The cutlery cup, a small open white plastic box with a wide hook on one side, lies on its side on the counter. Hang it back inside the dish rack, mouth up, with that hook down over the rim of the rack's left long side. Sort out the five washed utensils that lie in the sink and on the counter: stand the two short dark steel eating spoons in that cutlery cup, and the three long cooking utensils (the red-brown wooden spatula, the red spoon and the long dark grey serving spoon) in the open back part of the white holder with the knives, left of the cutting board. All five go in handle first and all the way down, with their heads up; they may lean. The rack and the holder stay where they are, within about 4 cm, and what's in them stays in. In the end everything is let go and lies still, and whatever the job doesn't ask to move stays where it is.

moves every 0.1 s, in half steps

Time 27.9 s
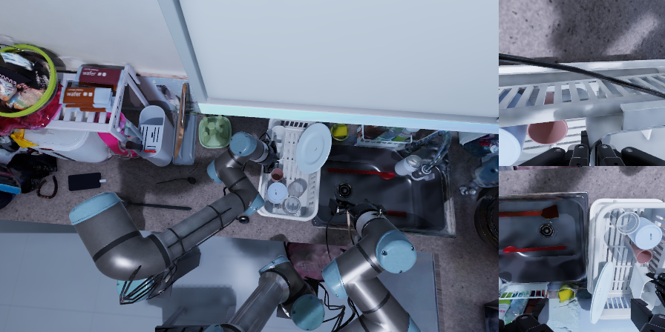C577 R579718277504588547401498513088 L530778324544590507515485598007

L500528498
L500520498500500500527
L500514498500500500527
L500510498500500500527
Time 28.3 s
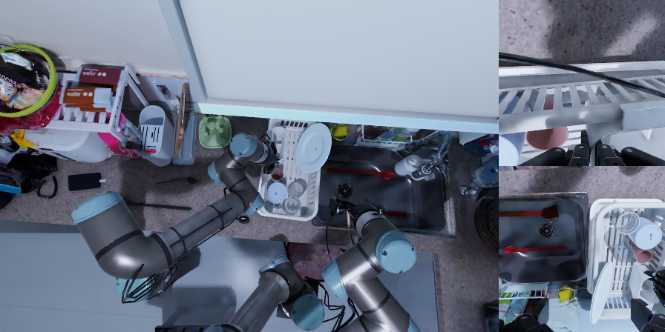C577 R579718277504588547401498513088 L530781323544590507515485598010

L500508498500500500527
L498506498500500500521
L498502498500500500505
hold
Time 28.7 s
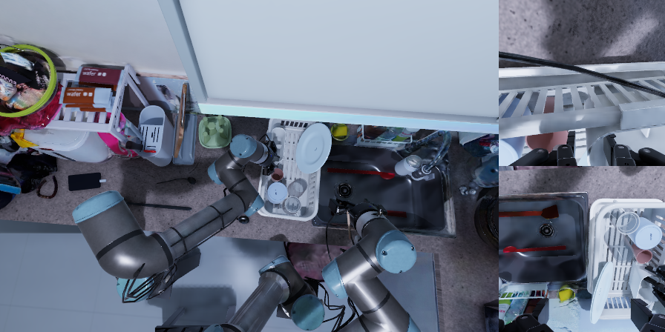C577 R579718277504588547401498513088 L530782323544590507515485598034

hold
hold
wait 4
L480456498
L459414495
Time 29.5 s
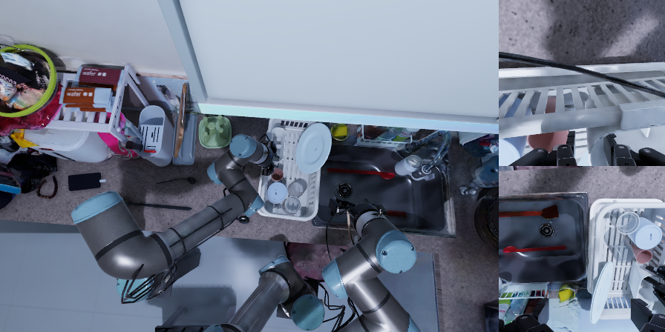C577 R579718277504588547401498513088 L529781323544590507515485598034

L461416496
L470432497
L482460498
L490480499
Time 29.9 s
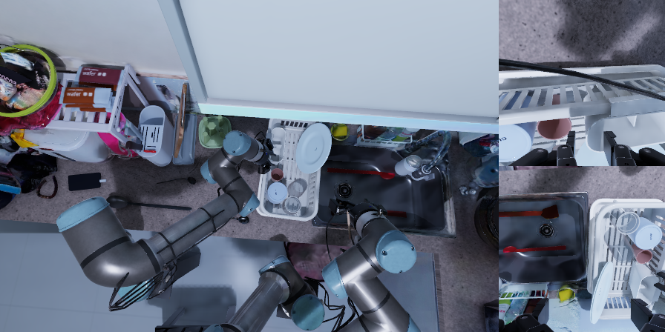C577 R579718277504588547401498513088 L525772322544590507515485598034

L496490500
L498496500
hold
hold
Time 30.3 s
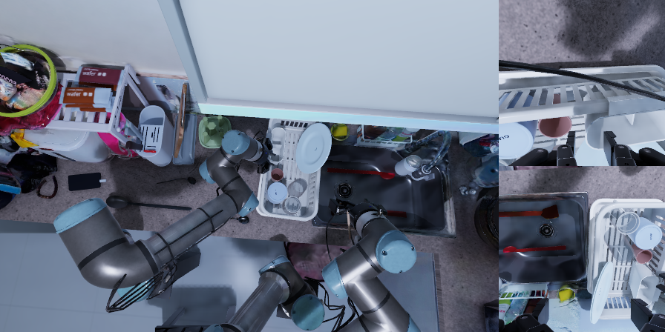C577 R579718277504588547401498513088 L525771322544590507515485598034

L502504500
L502504500
L502504500
L502504500
L500504500
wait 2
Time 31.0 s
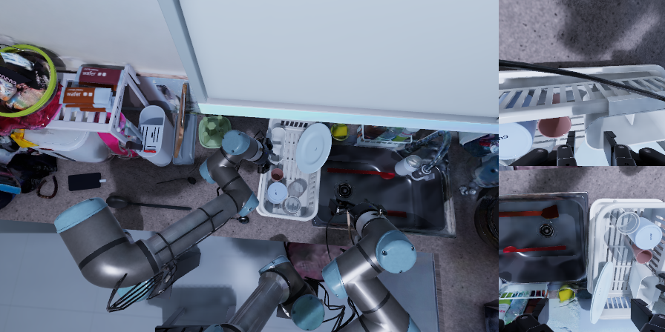C577 R579718277504588547401498513088 L525771323544590507515485598034

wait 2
L448500500499492510500
L330498493501476530500
L212496478502462550500
L236494480503464546500
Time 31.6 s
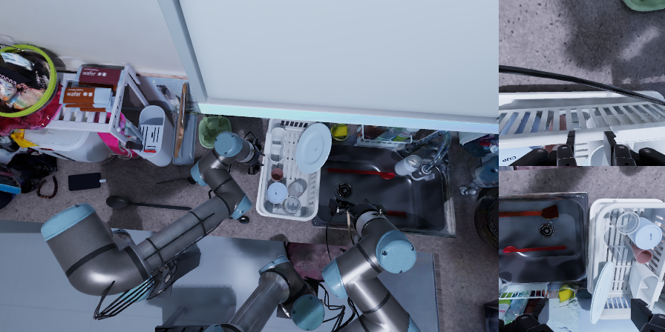C577 R579718277504588547401498513088 L514771322537592509511486598034

L297496481502474536500
L322498478501478530500
L382498485502486520500
L418498489502490514500
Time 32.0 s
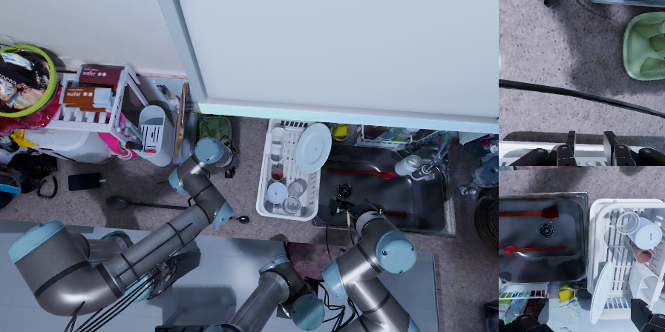C577 R579718277504588547401498513088 L488771320521597513501486599034

L453498493501494508500
L475498497
L488498499
L494498501
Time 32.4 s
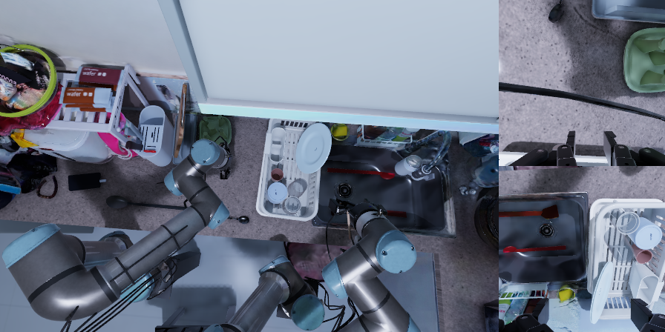C577 R579718277504588547401498513088 L482771319517598514499486599034

L496498500
hold
hold
hold
L430564508494490519500
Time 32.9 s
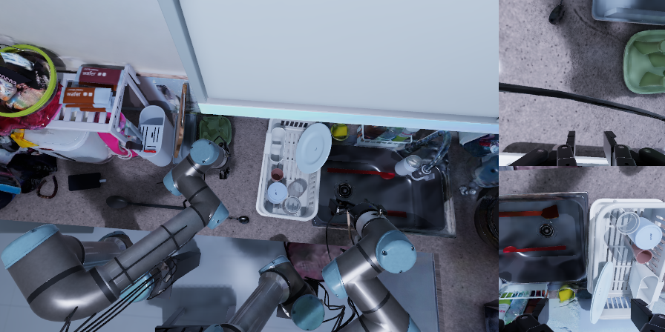C577 R579718277504588547401498513088 L481771319516598514499486599034

L267686500480472559500
L271682500480474557500
L302654496483478548500
L205692457474472569500
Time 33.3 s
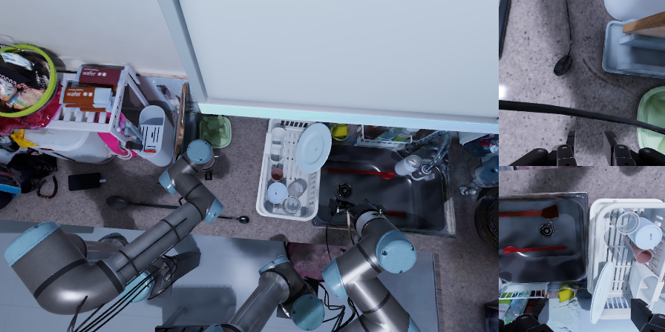C577 R579718277504588547401498513088 L458790319495600508491492599034

L266646458478478555500
L313614463481482544500
L307604448479484545500
L363572459486488532500
